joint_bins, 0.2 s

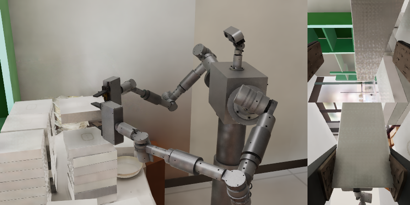R joints 134 -94 -90 -86 67 40 55, 676 1 444, 57 82 -1, -2 0 -100, 41. L joints 59 53 -59 -98 15 -9 12, 669 205 459, 58 -81 0, 0 0 -100, 78. Torso joints 227. Base. Camera 553 1540 990, -8 -94 -34, -100 9 0

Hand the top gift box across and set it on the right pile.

122 128 140 105 86 135 164 0 132 114 122 121 124 125 122 255 128 128 128 128
